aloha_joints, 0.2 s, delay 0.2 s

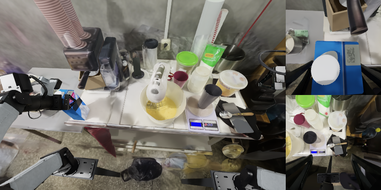R joints -14 77 98 -83 -7 -11, 277 -405 312, 48 0 -88, 0 -100 0, 98. L joints 27 59 48 -47 17 21, 256 436 165, 59 -2 -81, 1 -100 3, 98. Camera -19 9 626, 58 9 -81, 9 -100 -4
[0.475, 1.026, 0.845, -0.819, 0.294, 0.371, 0.99, -0.237, 1.348, 1.717, -1.454, -0.115, -0.197, 1.00]

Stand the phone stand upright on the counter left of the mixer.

[0.524, 0.923, 1.040, -1.078, 0.331, 0.422, 1.00, -0.237, 1.348, 1.717, -1.454, -0.115, -0.197, 1.00]
